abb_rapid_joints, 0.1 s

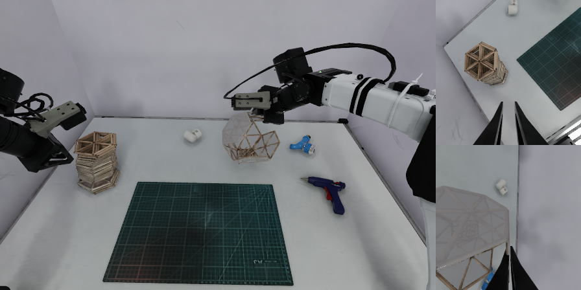R joints 28 122 113 -34 -7 -71, 509 -104 208, 58 44 -68, 75 4 66, 2. L joints -2 69 65 -56 11 35, 292 357 213, 48 -20 -85, -61 -78 -16, 18. Camera -86 4 589, 76 0 -65, 2 -100 2
T_ROB_R: MoveAbsJ [28.3,122.2,112.8,-33.6,-7.1,-71.2], vmax, fine, tool0;
T_ROB_R: g_MoveTo 2.5;
T_ROB_L: MoveAbsJ [-2.4,68.7,65.3,-56.4,10.9,35.1], vmax, fine, tool0;
T_ROB_L: g_MoveTo 18.4;

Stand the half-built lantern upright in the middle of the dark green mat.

T_ROB_R: MoveAbsJ [32.1,117.5,106.0,-30.4,-6.2,-70.8], vmax, fine, tool0;
T_ROB_R: g_MoveTo 0.0;
T_ROB_L: g_MoveTo 19.3;
